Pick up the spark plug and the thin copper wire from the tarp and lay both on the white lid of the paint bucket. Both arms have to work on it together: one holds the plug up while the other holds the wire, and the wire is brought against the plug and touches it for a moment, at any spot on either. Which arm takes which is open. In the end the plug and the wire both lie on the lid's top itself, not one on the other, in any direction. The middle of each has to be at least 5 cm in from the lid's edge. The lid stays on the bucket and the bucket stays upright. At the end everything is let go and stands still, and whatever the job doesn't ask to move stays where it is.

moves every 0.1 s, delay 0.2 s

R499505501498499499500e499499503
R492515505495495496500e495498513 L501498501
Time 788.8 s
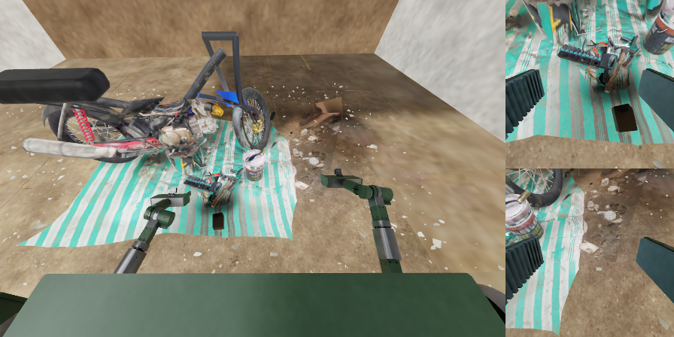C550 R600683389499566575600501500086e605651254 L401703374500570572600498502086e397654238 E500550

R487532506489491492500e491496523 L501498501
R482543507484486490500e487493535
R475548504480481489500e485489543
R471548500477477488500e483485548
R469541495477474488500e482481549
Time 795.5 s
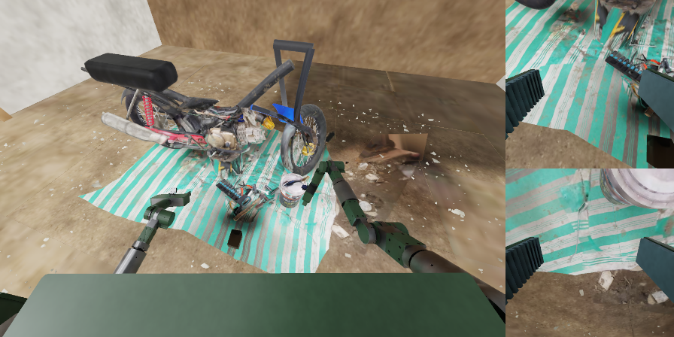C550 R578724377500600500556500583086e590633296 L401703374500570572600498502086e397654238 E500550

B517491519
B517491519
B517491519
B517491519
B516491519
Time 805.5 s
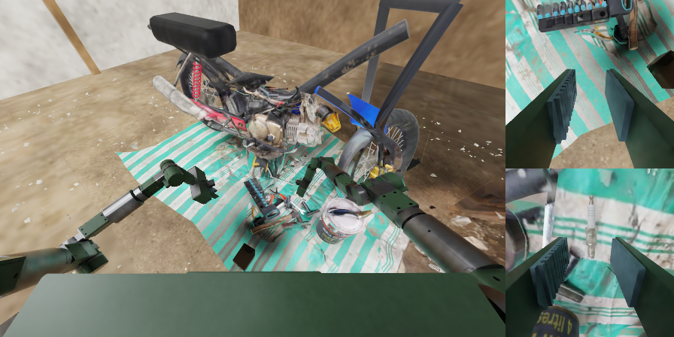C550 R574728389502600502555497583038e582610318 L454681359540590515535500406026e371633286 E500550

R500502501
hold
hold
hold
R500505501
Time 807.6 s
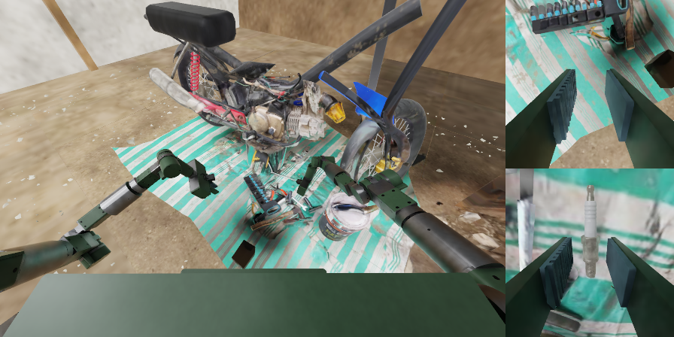C550 R574727390502600503555496583031e582609318 L456669358540591514533500406026e372629291 E500550

R500505500 L500498500
R500505500 L500498500
R501505500 L499498499
R500505501
R500505501
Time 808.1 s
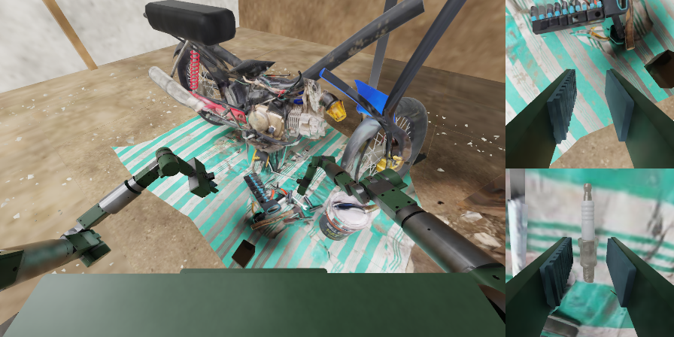C550 R575727391502600503555496583031e582609318 L456666358540590514533500406026e372628292 E500550

R500505500
R500505500e498507496
R501502500500500500469
R500501500500500499469 L500498500
R500501500500500500484
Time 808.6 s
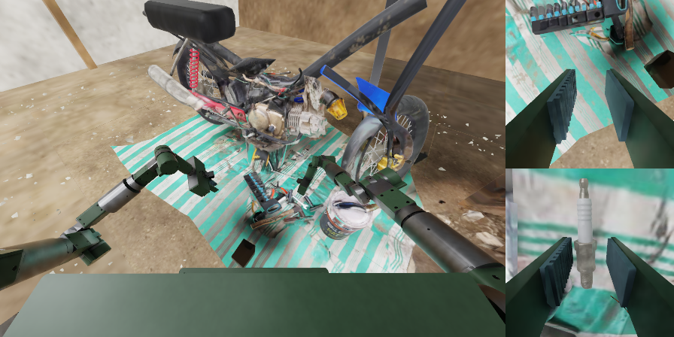C550 R575727391503600504555496583017e581609318 L456665358540590514533500406026e372628293 E500550

R500500500500499500484
R500500500500500500484
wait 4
R500498500
R500495500
R501491500
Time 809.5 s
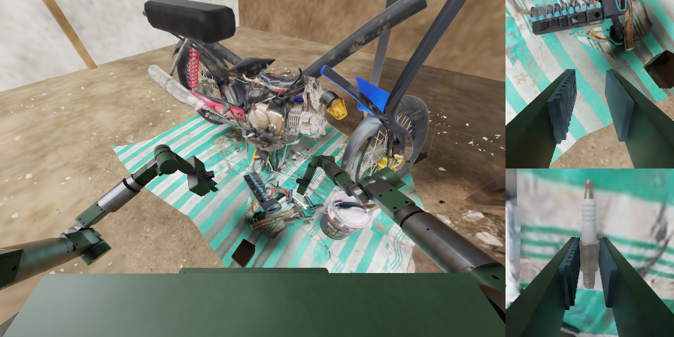C550 R574727391503600503554496584017e583612317 L456665358540590514533500406026e372628293 E500550

R500486500e532532482
R500485500e537540479 Le500505504
R505492493e524525486 L500504501
R504490498 L500502501
R501488501
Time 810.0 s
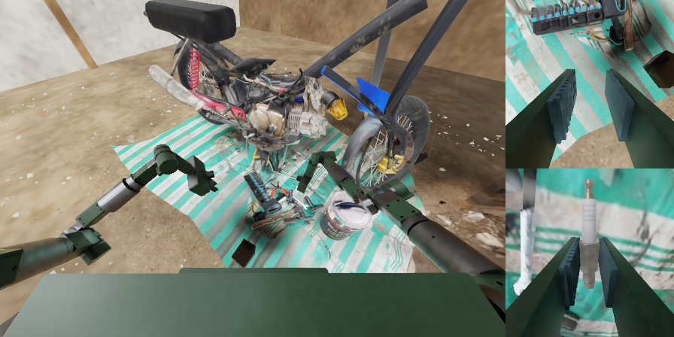C550 R576721390503600502554496584017e591617313 L456664358540590514533500406026e372628293 E500550

R501488499
R500489499
R500489500
R500488500
R501493500
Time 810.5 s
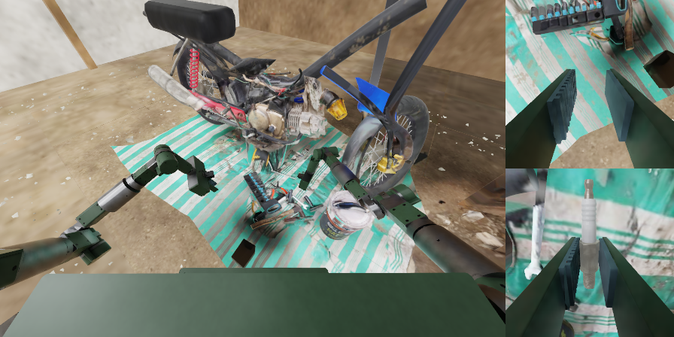C550 R574714391503600504554495584017e595620311 L456665358540591514533500406026e372628293 E500550

hold
hold
hold
R496499500e499501500
R487497497500498502490e499504497
R474493493501496504490e499508493
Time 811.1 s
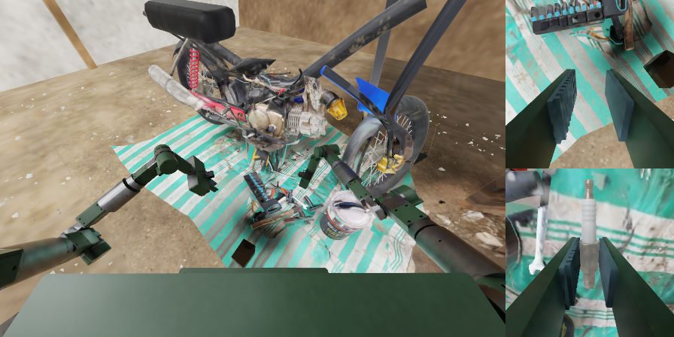C550 R574712391503600504554495584017e596621310 L456665358540591514533500406026e372628293 E500550

R462489489501496506490e499512489
R453484484501495508490e497515486
R446479479502493510490e497518483
R445475473502493511490e498519480
R444470466502492511490e497520478
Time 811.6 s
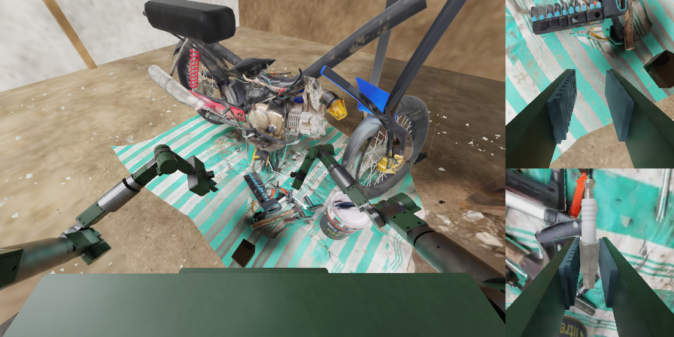C550 R554704385490599506547499588017e596627305 L456665358540591514533500406026e372628293 E500550

R445465461502492511490e496520477
R449461457502492511490e496520475
R456458453503491511490e497519474
R462458451503492511490e497519473
R470460451503493510490e497517474
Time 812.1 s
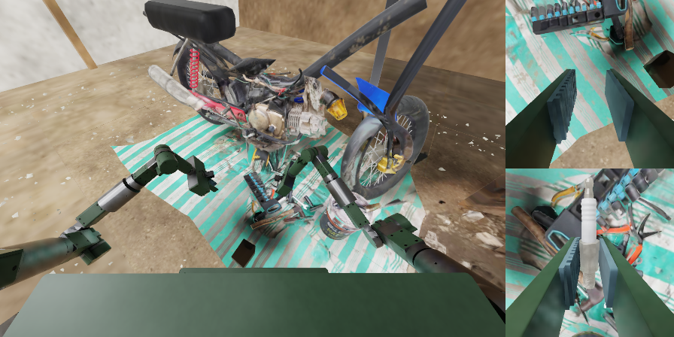C550 R526684364469595508532503595017e594636293 L456665358540591514533500406026e372628293 E500550

R477462452504493508490e497515475
R483465456504494507490e498513478
R487470461503495506490e498510481
R492478468502496505490e498508485
R495484476502497503490e498506488
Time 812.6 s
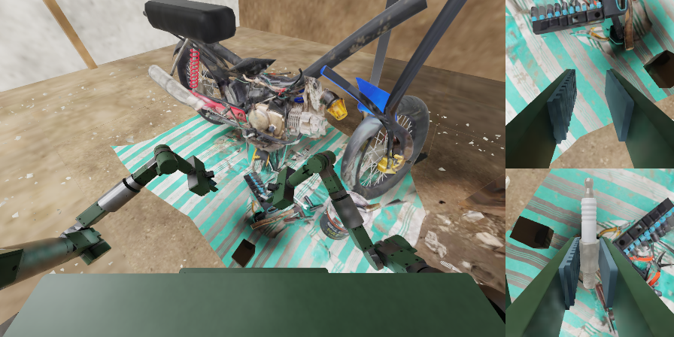C550 R514664340455589509521500598017e593643281 L456665358540591514533500406026e372628293 E500550

R498491486e499504493
R499497495e500502498
hold
hold
hold
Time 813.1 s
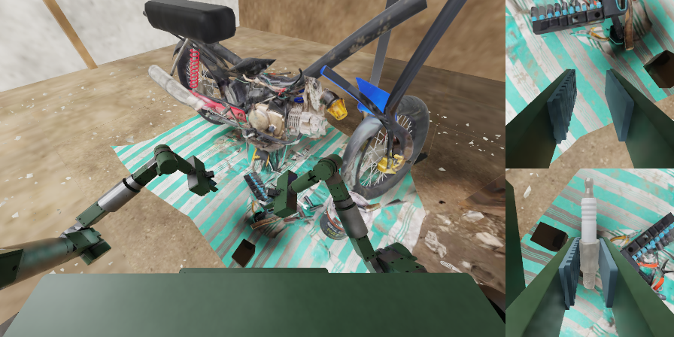C550 R513659334452587509518499598017e593645277 L456665358540591514533500406026e373628293 E500550

hold
B500495495
B500490491
B499485487
B498482486
B497480484
B497480484
B497480483
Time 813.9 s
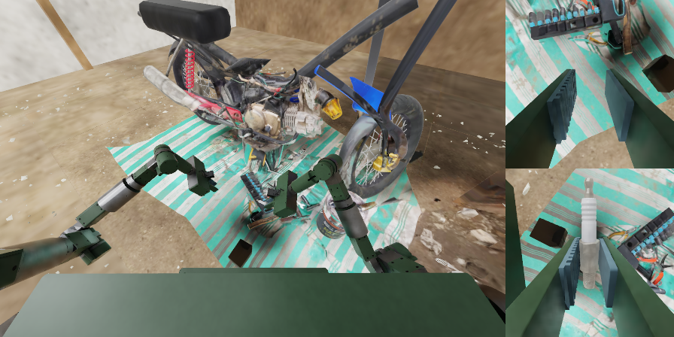C550 R513659333452587509518499598017e592645277 L456665358540591514533500406026e372628293 E500550

B497481484
B497481483
B497481483
B497481483
B497481483
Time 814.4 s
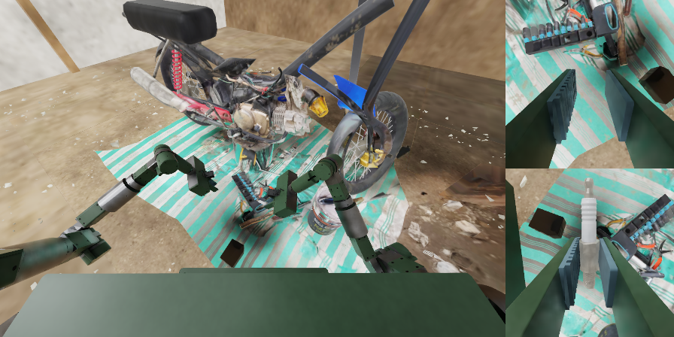C550 R513659333452587509518499598017e592645277 L456665358540591514533500406026e372628293 E500550

B497481483
B497481484
B497481484
B496481484
B496481484
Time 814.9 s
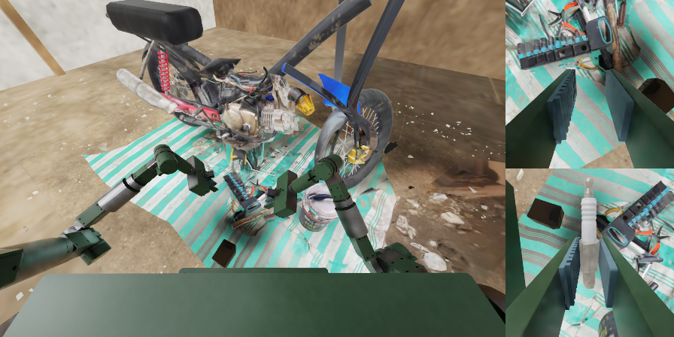C550 R513659333452587509518499598017e592645277 L456665358540591514533500406026e372628293 E500550

B497480483
B497480483
B497480483
B497481483
B497481484
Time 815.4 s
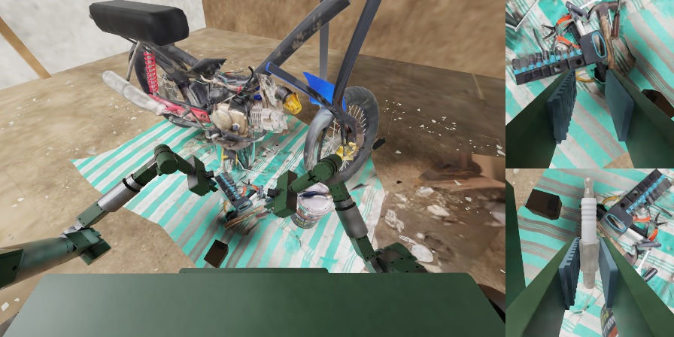C550 R513659333452587509518499598017e592645277 L456665358540591514533500406026e372628293 E500550

B497481484
B497481484
B497481483
B497481483
B497481483
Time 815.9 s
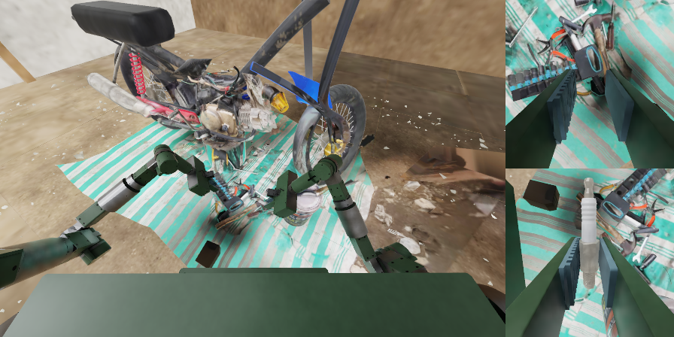C550 R513659333452587509518499598017e592645277 L456665358540591514533500406026e372628293 E500550

B497481484
B497481484
B497481483
B497481483
B497481483
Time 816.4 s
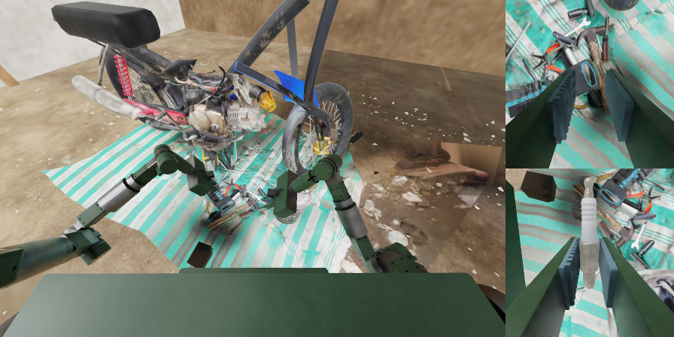C550 R513659333452587509518499598017e592645277 L456665358540591514533500406026e372628293 E500550

B497481483
B497481484
B503485484
B509489485
B514492486
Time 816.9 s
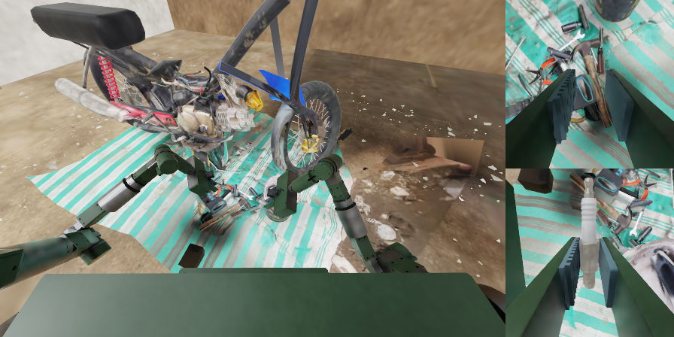C550 R513659333452587509518499598017e592645278 L456665358540591514533500406026e371628294 E500550

B517495486
B518496486
B518497486
B519497486
B519497487
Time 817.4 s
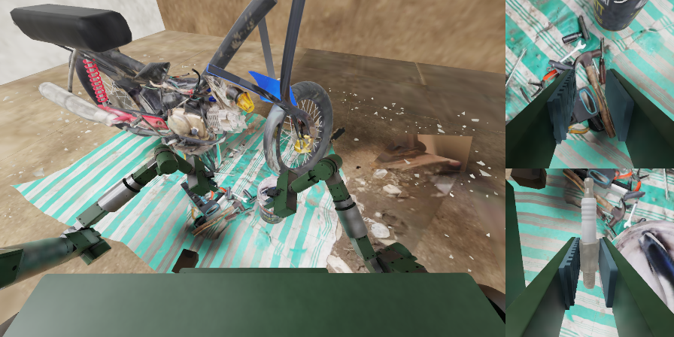C550 R513659333452587509518499598017e592645277 L456665358540591514533500406026e372628293 E500550

B519497487
B518497487
B518497486
B518497486
B518497486
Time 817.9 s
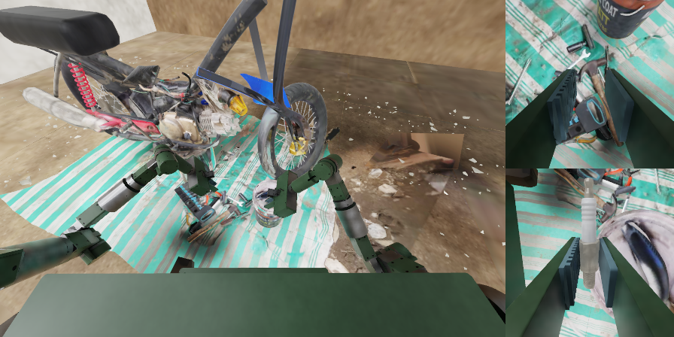C550 R513659333452587509518499598017e592645277 L456665358540591514533500406026e372628293 E500550

B519497486
B519497486
B519497486
B518498486
B518498486
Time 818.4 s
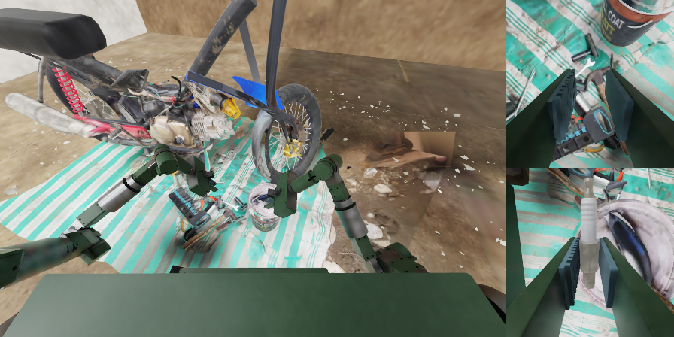C550 R513659333452587509518499598017e592645277 L456665358540591514533500406026e372628293 E500550

B518498486
B518497487
B518497487
B518497486
B514498490
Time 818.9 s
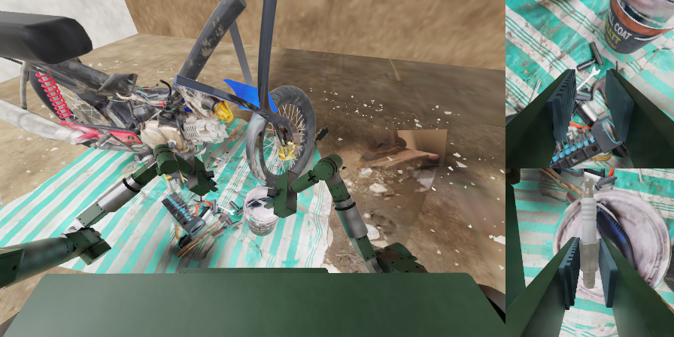C550 R513659333452587509518499598017e592645277 L456665358540591514533500406026e372628293 E500550

B509499494
hold
hold
hold
hold
